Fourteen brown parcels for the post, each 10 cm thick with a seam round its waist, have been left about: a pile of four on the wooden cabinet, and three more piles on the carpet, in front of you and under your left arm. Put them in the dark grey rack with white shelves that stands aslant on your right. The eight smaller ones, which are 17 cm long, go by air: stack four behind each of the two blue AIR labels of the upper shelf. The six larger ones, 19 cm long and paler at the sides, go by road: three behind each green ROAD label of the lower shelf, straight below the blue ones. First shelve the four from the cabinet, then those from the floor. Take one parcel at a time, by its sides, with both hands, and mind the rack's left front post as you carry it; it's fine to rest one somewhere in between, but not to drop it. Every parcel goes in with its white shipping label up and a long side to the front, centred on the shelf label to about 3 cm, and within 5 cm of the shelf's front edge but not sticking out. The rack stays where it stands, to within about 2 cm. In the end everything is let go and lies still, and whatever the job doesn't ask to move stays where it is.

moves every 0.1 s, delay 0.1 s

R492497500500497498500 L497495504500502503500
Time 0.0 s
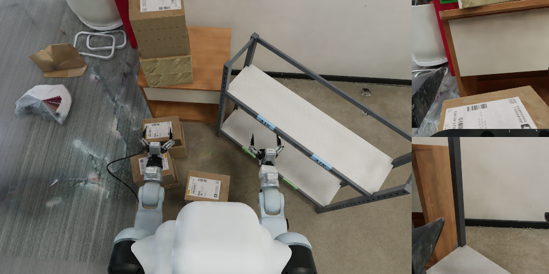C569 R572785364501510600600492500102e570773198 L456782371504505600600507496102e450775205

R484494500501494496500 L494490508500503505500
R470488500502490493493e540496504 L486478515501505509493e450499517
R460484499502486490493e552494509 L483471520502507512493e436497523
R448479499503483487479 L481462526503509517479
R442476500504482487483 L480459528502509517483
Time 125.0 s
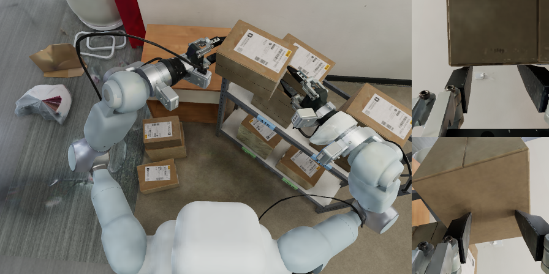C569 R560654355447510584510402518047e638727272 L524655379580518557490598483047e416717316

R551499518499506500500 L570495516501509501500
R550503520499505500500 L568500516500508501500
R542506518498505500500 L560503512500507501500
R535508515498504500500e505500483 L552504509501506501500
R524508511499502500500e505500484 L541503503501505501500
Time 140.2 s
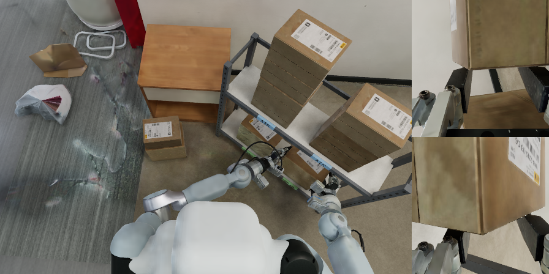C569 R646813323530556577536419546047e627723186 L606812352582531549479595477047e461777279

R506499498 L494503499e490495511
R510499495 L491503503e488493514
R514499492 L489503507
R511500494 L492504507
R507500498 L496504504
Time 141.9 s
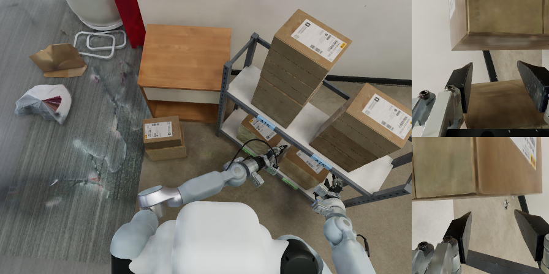C569 R649812320528555579535418545047e626720183 L600812353582531549479594474047e454775281

R480509467502494502500 L473473483491493495500
R473512458502493502500 L460466483488490494500e464502482
R466513455502492503500 L453461484486487493500e462501479
R459514459503491503500 L450459488487487492500
R455513466503491503500 L449461491487487491500
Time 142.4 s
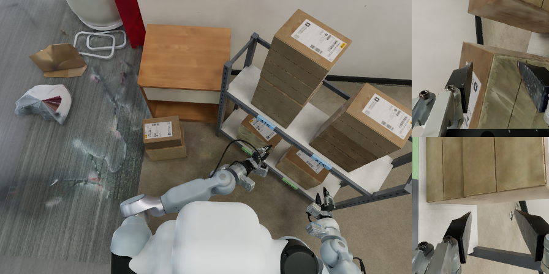C569 R636816303516551584531416544047e619714175 L579800348573538557492587452047e439777272

R450513479503490504500 L443467499487487492500
R446510489504488504500 L442470502488487491500e479503459
R442506502506487503500 L440475506490487491500e483503454
R440505510506487503500e497522505 L439482507490488491500
R438502518506486504500 L437487510493489492500
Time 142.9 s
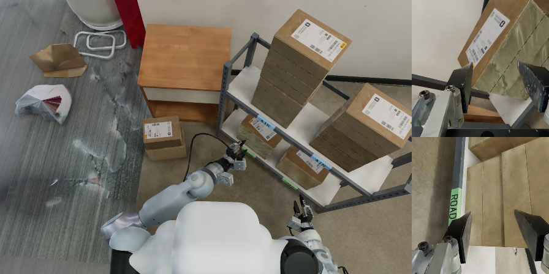C569 R611820297498545589526414544047e617715173 L552788349565542563515575435047e426777256

R438500522507486504500 L437489510496491493500e480493458
R438498525507486503500 L438494506498493494500e480490455
R438497526507487502500 L437498505500493495500
R438495528507487502500 L437503503502495497500
R439495528507487502500 L439505500504496498500
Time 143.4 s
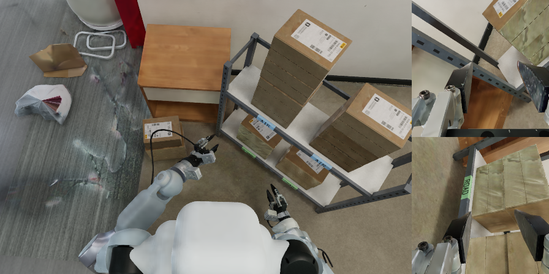C569 R577819311472532590519409538047e617732181 L517784355560538570535567434047e411770235

R440494528507487501500 L440508498505497500500
R440493528507487501500 L442511496506498502500
R440491529507488501500 L442514495508498504500
R440491529507488501500 L444516492508499505500
R440490529507488501500 L445519491508499507500
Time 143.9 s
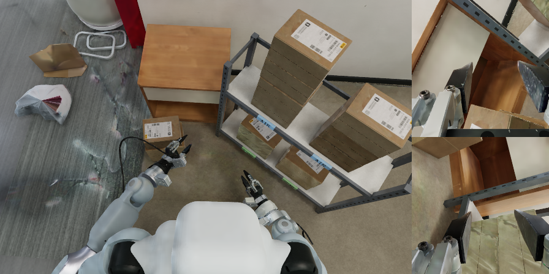C569 R547816326451520585511405529047e614750193 L487786355558529577536575445047e397755219

R441490529507489500500 L445518491510499508500e490475478
R440488529507489499500 L446520490510499509500e494480480
R440488528506489499500 L445522491510499511500
R441487528506489499500 L445521492511499512500
R441487528506489499500 L445521493512499512500
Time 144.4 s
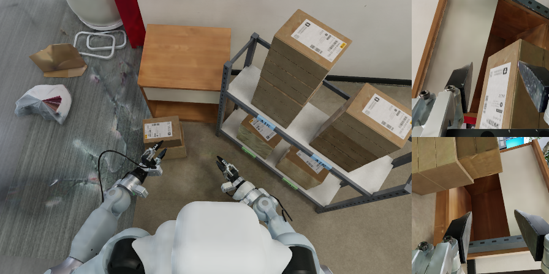C569 R520811341437512577505402520047e607766209 L463792352554521582525589461047e391743210

R444487527506489498500 L448521494511499512500
R446488525505490498500 L449521495510498512500
R455490521504492498500 L457517497509498510500
R462492516503493498500 L465515498507498508500
R474495511502495498500 L476510499505499505500
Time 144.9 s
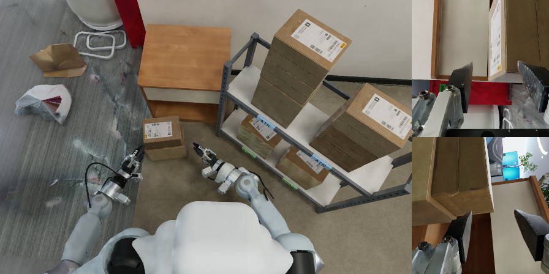C569 R493804355425507566500401511047e596777230 L438800350549513586505598482047e391742208

R481496507502497499500 L483508499503499503500
R490500502 L492505499
R495501499 L499503499
R498501499 L502501499
R498500499 L502501499
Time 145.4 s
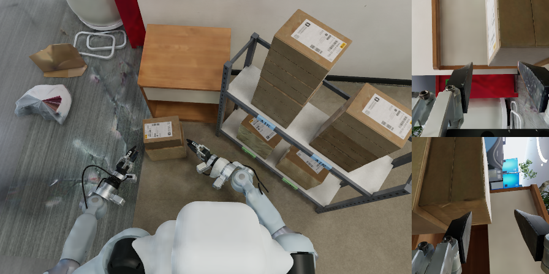C569 R486803359422507563497400508047e592779236 L430802350547510587500599488047e391743209

R498499498 L502501499
R498499498 L502501499
R498499499 L502501499
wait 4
R499504507 L499504507
R498508514 L498508513
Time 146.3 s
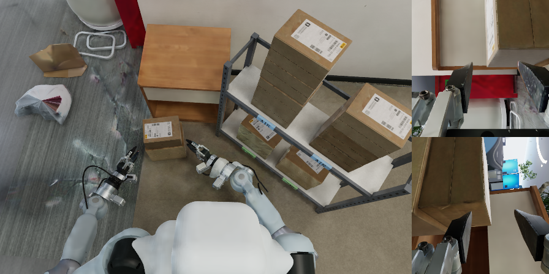C569 R485803359422507562497400508047e591779237 L431803351548510587500599488047e392744210

R498515525 L495514523
R497520531 L494519530
R496522533e491500536 L495520533
R495522531e492498537 L496520531
R494519526 L499517526
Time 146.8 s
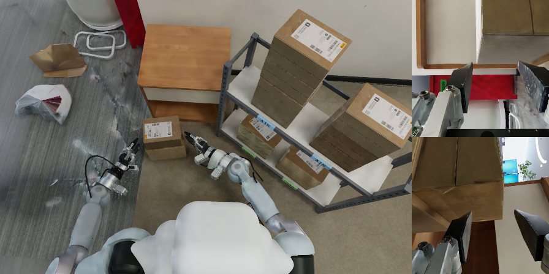C569 R483809371422507562498400508047e587780249 L430810364548510587500599488047e395753220

R492515520 L501513521
R491511512 L505509514
R490508508e496497516 L507507509e500503510
R490505503e500497513 L509504505e498500506
R490502500 L510502503
